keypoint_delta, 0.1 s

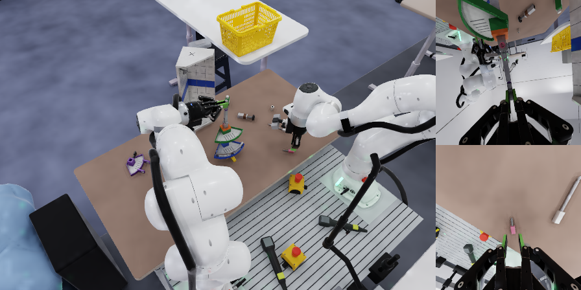R 347 1120 898, 0 100 -1, 21 1 98, 33. L 21 853 893, 86 17 47, -48 -3 88, 12. Camera 1171, 0 78 63, 100 0 0

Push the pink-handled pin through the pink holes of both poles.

R500505500500500497502499506 L500500500506501490495500510
